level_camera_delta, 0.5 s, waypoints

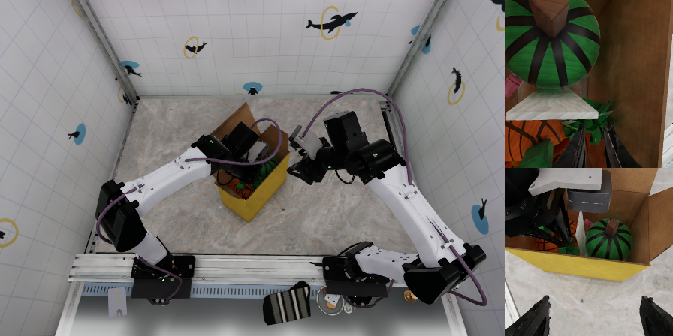R 102 654 394, -59 72 36, 53 1 85, 64. L -14 761 409, 42 89 17, 79 -26 -55, 14. Camera 946, -3 87 50, 100 3 0

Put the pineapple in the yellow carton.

R500500500500500500501 L502513503498499502501
